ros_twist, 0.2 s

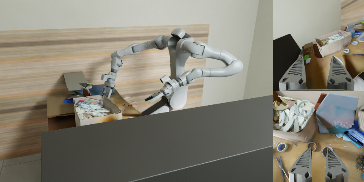R 568 -200 62, 41 18 -89, 39 -92 0, 65. L 352 260 194, 91 -1 -42, -15 -95 -29, 118. Camera 955 1686 830, -32 -88 -34, -94 34 0

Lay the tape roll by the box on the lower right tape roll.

right_twist: {linear: {x: -0.006, y: 0.136, z: 0.016}, angular: {x: -0.02, y: -0.01, z: 0.41}}
right_gripper: {position: 0.066}
left_twist: {linear: {x: 0.000, y: 0.000, z: 0.000}, angular: {x: 0.00, y: 0.00, z: 0.00}}
left_gripper: {position: 0.118}
